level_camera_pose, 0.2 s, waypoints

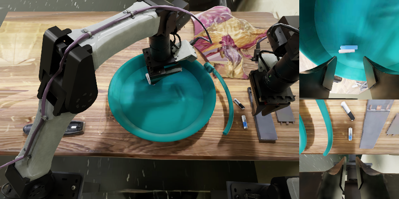R 298 499 203, 0 100 0, 100 0 -2, 22. L -3 542 361, 9 100 2, 21 0 -98, 63. Camera 599, -2 90 44, 100 2 0
R574625301500600500600500498022 L499635340509600502521500402063

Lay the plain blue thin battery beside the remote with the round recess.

L499636341509600502522499402063
